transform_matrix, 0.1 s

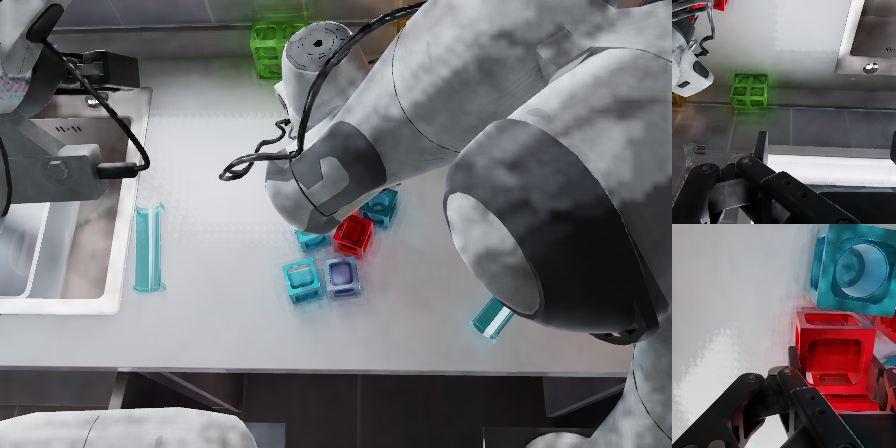R 411 66 31, 0 0 -100, -98 22 0, 45. L 350 288 402, 49 0 -87, -3 100 -2, 88. Camera -2 2 912, 37 7 -92, 2 -100 -7
right matrix: -0.219 -0.976 0.000 0.411 -0.976 0.219 -0.002 0.066 0.002 0.000 -1.000 0.031; gripper: 0.045
left matrix: -0.869 -0.028 0.493 0.350 -0.035 0.999 -0.004 0.288 -0.493 -0.021 -0.870 0.402; gripper: 0.088

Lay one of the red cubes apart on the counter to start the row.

right matrix: -0.217 -0.976 -0.001 0.410 -0.976 0.217 -0.001 0.065 0.001 0.001 -1.000 0.033; gripper: 0.005
